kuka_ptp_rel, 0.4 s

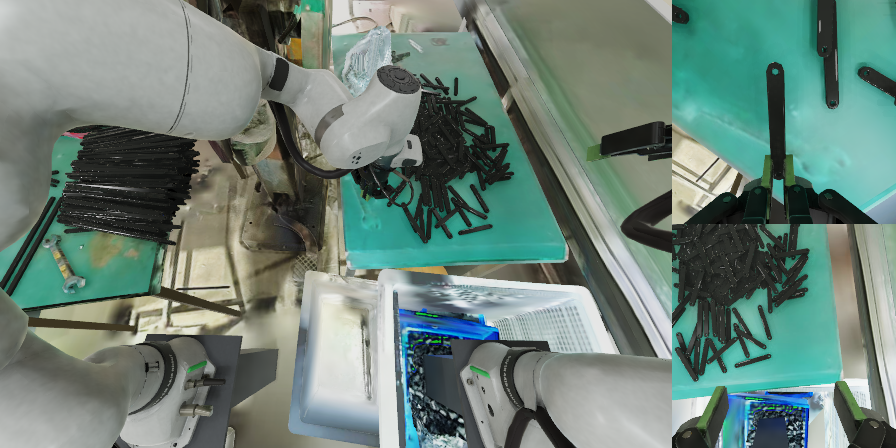R joints -4 -62 -7 -161 -4 126 -5, 346 -447 375, 45 -3 -89, 0 -100 3, 91. L joints -22 29 -28 -108 21 132 -17, 433 -75 107, 4 3 -100, -67 -74 -5, 12. Camera 67 6 690, 43 0 -90, 1 -100 0

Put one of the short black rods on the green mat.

L: PTP_REL {A1 -0.19, A2 -0.14, A3 0.22, A4 -0.13, A5 -0.12, A6 0.20, A7 0.00}
L: GRIP(0.0)
